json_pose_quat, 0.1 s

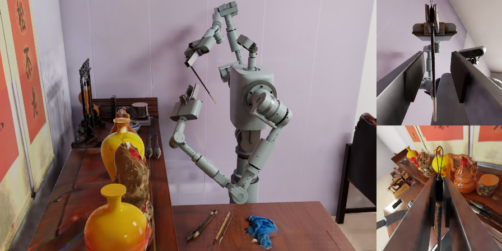R 330 49 727, 51 72 -46, 67 -68 -31, 8. L 309 101 617, -36 -65 67, -67 68 30, 36. Camera 521 1836 1059, -10 -93 -34, -99 11 0
{"right": {"position": [0.330, 0.049, 0.727], "rotation": [0.317, -0.818, -0.249, -0.410], "gripper": 0.008}, "left": {"position": [0.309, 0.101, 0.617], "rotation": [0.865, 0.276, -0.302, 0.292], "gripper": 0.036}}

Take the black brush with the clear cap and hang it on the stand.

{"right": {"position": [0.335, 0.049, 0.726], "rotation": [0.314, -0.819, -0.246, -0.412], "gripper": 0.000}}
